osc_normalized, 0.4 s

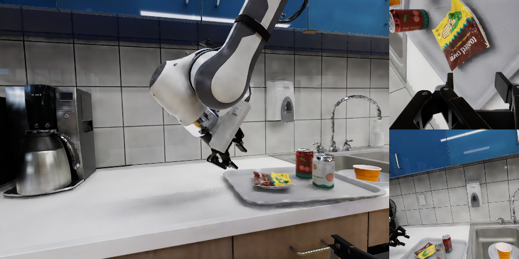R 455 173 109, 30 -70 -65, -23 61 -76, 58. Camera -71 427 234, 97 -22 -6, -22 -97 -3

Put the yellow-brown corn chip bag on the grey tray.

[-0.002, 0.006, 0.036, -0.003, 0.001, 0.003, -1.00]
